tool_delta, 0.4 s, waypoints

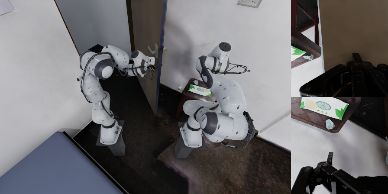R 455 735 869, 3 88 48, -100 1 4, 87. L 71 864 1031, 46 77 44, -53 -15 83, 0. Camera 1144, -1 78 62, 100 2 0

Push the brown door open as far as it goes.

L445483539499494486500
